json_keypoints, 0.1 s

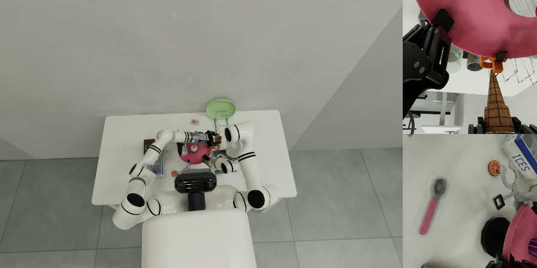R 323 -59 115, 43 32 -84, 67 51 54, 6. L 409 -138 212, 13 -85 -52, 99 15 0, 42. Camera -187 -10 1438, 46 -3 -89, -9 -100 -1
{"right": {"points": [271.2, -96.8, 216.3, 314.4, -65.2, 108.1, 331.9, -51.8, 122.1]}, "left": {"points": [394.0, -36.6, 273.7, 440.0, -133.7, 212.0, 378.8, -142.8, 211.7]}}

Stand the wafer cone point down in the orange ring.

{"right": {"points": [271.0, -96.6, 216.3, 316.4, -63.6, 109.8, 329.9, -53.4, 120.5]}, "left": {"points": [395.2, -39.0, 265.0, 436.4, -136.3, 200.7, 377.1, -142.9, 200.5]}}
